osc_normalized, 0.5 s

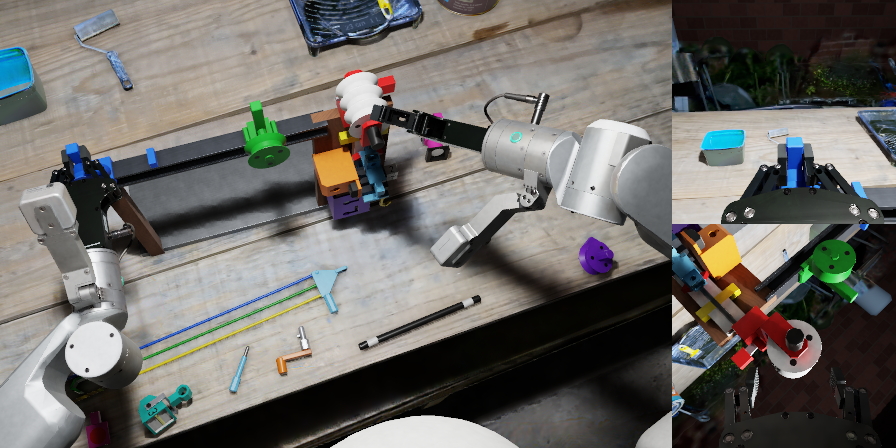R 477 -167 426, 72 47 -51, 3 71 70, 67. L 574 222 386, 100 -3 -1, -3 -100 0, 14. Camera 119 34 1067, 37 -12 -92, -31 -95 0

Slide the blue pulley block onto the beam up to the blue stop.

[0.000, 0.000, 0.000, 0.000, 0.000, 0.000, -0.93, -0.003, -0.064, 0.000, 0.000, 0.000, -0.005, 1.00]
